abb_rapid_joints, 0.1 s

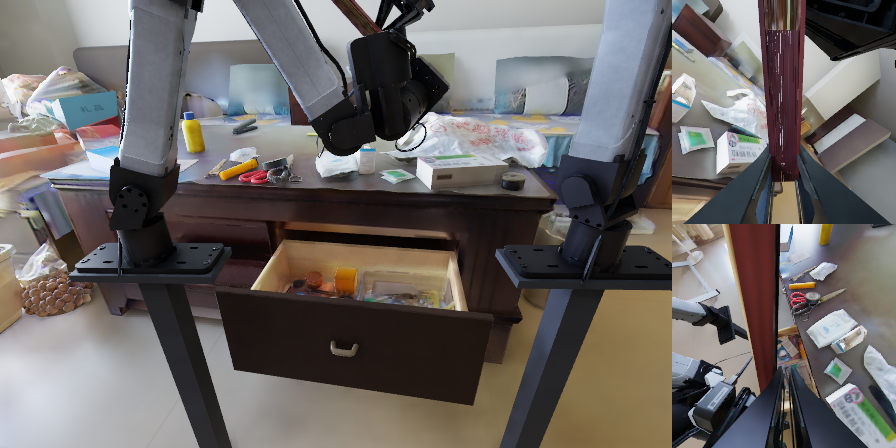R joints 33 93 105 -70 -30 -24, 272 -34 832, 12 67 -73, 92 -34 -17, 9. L joints -80 111 51 72 -58 -38, 217 -106 744, 93 -36 11, -32 -59 75, 21. Camera -408 1 801, 89 7 -45, 6 -100 -3
T_ROB_R: MoveAbsJ [32.6,93.3,105.4,-69.9,-30.2,-24.4], vmax, fine, tool0;
T_ROB_R: g_MoveTo 8.8;
T_ROB_L: MoveAbsJ [-80.1,110.7,50.8,71.7,-58.4,-38.5], vmax, fine, tool0;
T_ROB_L: g_MoveTo 21.0;

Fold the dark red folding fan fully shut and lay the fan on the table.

T_ROB_R: MoveAbsJ [32.2,93.0,105.5,-70.6,-29.7,-24.3], vmax, fine, tool0;
T_ROB_R: g_MoveTo 9.4;
T_ROB_L: MoveAbsJ [-80.1,111.0,51.0,71.7,-58.6,-38.4], vmax, fine, tool0;
T_ROB_L: g_MoveTo 9.5;
